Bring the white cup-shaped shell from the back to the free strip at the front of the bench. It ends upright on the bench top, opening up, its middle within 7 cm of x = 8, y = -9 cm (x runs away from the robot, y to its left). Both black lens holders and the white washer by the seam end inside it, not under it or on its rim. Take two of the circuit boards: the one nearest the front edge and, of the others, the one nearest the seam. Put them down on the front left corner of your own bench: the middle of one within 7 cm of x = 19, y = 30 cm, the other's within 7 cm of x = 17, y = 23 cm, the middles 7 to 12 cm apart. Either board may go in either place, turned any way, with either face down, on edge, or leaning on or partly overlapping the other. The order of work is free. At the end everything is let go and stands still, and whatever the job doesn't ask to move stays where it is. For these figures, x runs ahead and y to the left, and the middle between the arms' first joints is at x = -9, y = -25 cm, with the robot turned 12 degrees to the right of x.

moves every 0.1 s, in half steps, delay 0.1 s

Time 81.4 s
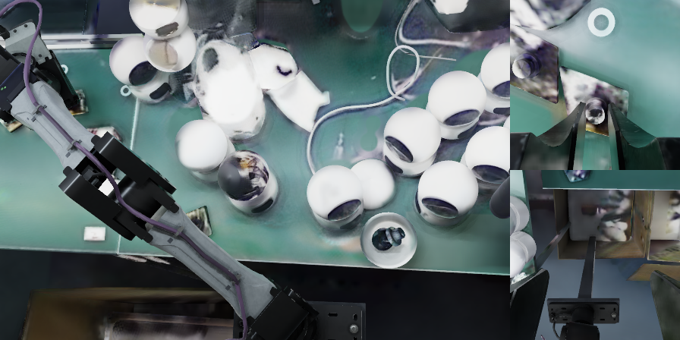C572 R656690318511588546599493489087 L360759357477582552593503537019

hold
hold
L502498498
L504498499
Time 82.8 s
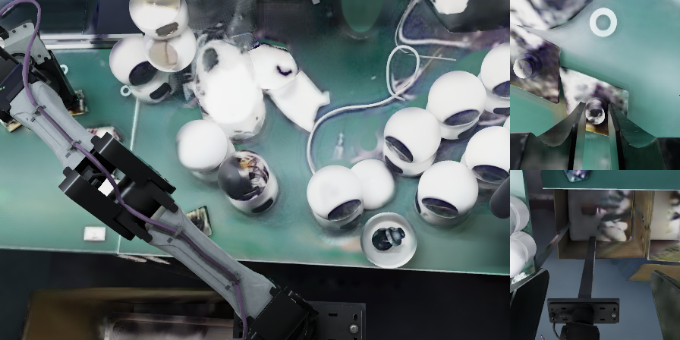C572 R656690318511588546599493489087 L361759356478583551593502537019

L523404471512510516490
L525402462515520521490
L521408459516532525490
L513428470514532525490
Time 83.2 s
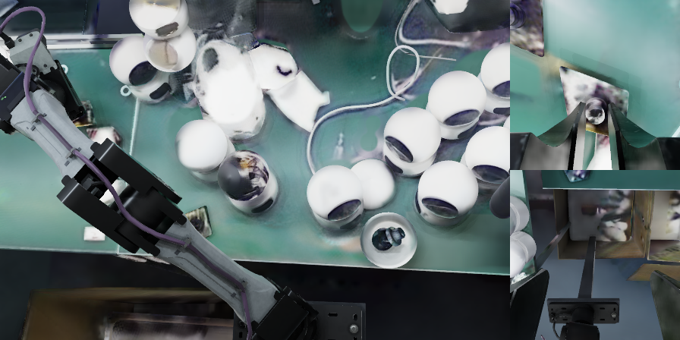C572 R656690318511588546599493489087 L368752346481583552595501532019

L518448466512534524490
L527460462510536524490
L539464450509540522490
L519456469512534524490
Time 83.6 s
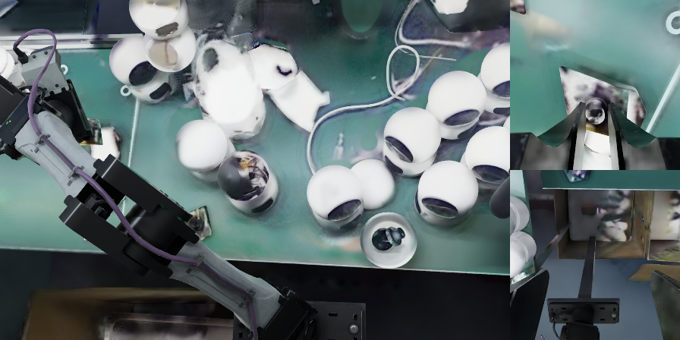C572 R656690318511588546599493489087 L376751336488584553598502519019

L517454470512534524490
L524460465512536524490
L537466449511540522490
L526466464511534522490
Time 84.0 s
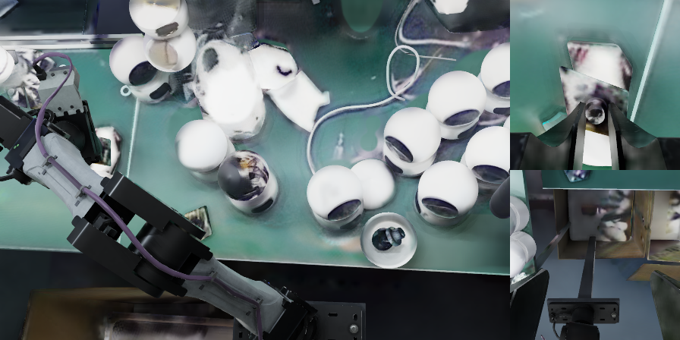C572 R656690318511588546599493489087 L382749327493583556600505506019

L524466463511534522490
L533472459509536522490
L546476443507540519490
L535474457505534517490
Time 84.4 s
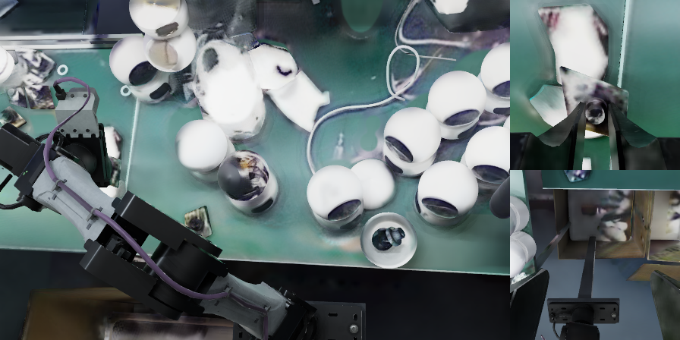C572 R656690318511588546599493489087 L387748318496582558599510492019

L540476456506536515490
L551484450504538513490
L566492432500542510490
L551488452500532510490
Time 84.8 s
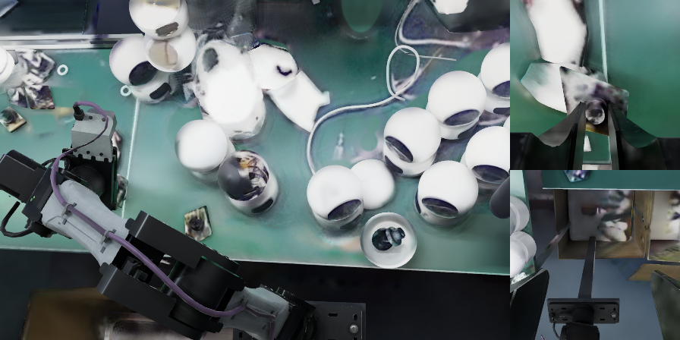C572 R656690318511588546599493489087 L391747310500581559597515479019

L547492459500534510490
L549500461501538508490
L550518458498530498490
L545526463497522491490
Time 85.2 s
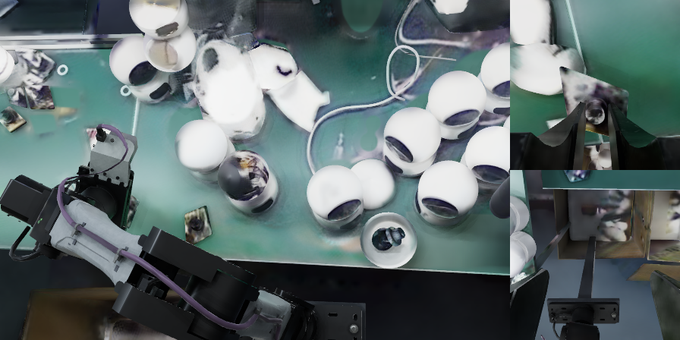C572 R656690318511588546599493489087 L396747303505582557593517467019

L536520480499516492490
L530526489498512488490
L527534496496510485490
L525540498497508483490
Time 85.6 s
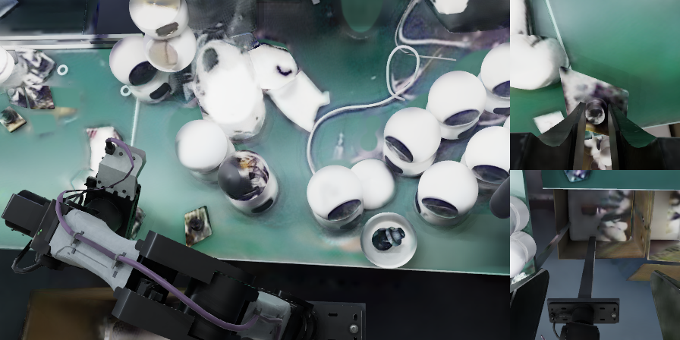C572 R656690318511588546599493489087 L398749300509582556592515463019

L520532499496506485490
L518518501500506490490
L514514500499506492490
L512514502499506492490
